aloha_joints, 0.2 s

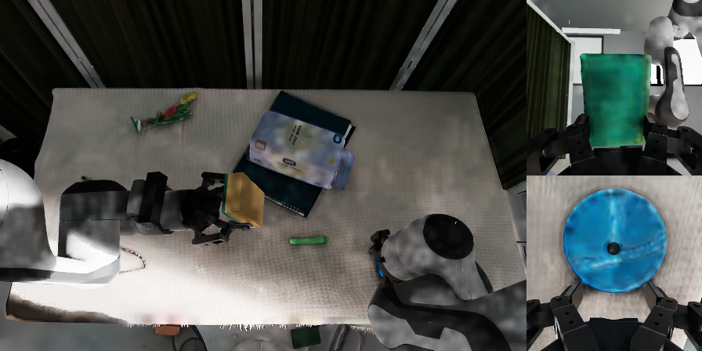R joints -42 9 32 -165 -31 171 52, 337 -260 15, 0 0 -100, -97 -23 0, 70. L joints 27 23 -17 -144 -84 73 119, 387 43 256, 1 -93 37, -100 0 1, 52. Camera 202 7 857, 38 1 -93, 7 -100 1
[0.465, 0.405, -0.297, -2.515, -1.460, 1.269, 2.079, 0.61, -0.724, 0.154, 0.555, -2.872, -0.539, 2.976, 0.909, 0.82]

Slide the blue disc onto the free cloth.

[0.419, 0.392, -0.343, -2.533, -1.561, 1.325, 2.101, 0.15, -0.939, 0.116, 0.773, -2.869, -0.248, 2.938, 0.606, 0.82]
